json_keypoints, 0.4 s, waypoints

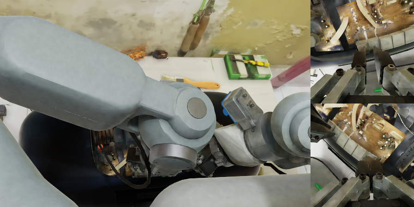R 239 -8 193, 11 40 -91, 71 -67 -21, 0. L 230 66 196, 10 -3 -99, -21 -98 1, 12. Camera 1 201 893, 47 -21 -85, -11 -98 18
{"right": {"points": [225.4, -55.5, 302.2, 231.7, -0.8, 195.1, 245.8, -14.3, 190.9]}, "left": {"points": [217.5, 69.8, 315.4, 226.4, 50.7, 196.2, 233.1, 81.8, 195.9]}}

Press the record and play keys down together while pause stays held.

{"right": {"points": [225.3, -57.0, 299.3, 230.9, -3.2, 191.7, 245.0, -16.8, 187.5]}, "left": {"points": [230.1, 88.2, 345.4, 235.9, 57.1, 226.2, 247.8, 113.0, 225.9]}}
